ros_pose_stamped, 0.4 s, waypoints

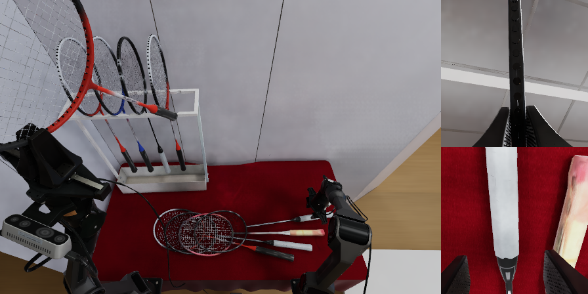R 309 -397 97, 0 5 -100, -99 -14 -1, 46. L 63 229 914, 5 -19 98, -33 -93 -16, 9. Camera -120 1 1124, 62 1 -78, 0 -100 -2
right_pose: {position: {x: 0.3088, y: -0.3973, z: 0.0967}, orientation: {x: -0.756, y: 0.654, z: 0.016, w: 0.018}}
right_gripper: {position: 0.0460}
left_pose: {position: {x: 0.0631, y: 0.2285, z: 0.9137}, orientation: {x: 0.042, y: -0.089, z: 0.982, w: 0.163}}
left_gripper: {position: 0.0091}

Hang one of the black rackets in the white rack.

right_pose: {position: {x: 0.3094, y: -0.3937, z: 0.0540}, orientation: {x: -0.754, y: 0.656, z: 0.017, w: 0.017}}
right_gripper: {position: 0.0459}
left_pose: {position: {x: 0.0753, y: 0.2118, z: 0.9127}, orientation: {x: 0.019, y: -0.089, z: 0.985, w: 0.144}}
left_gripper: {position: 0.0000}
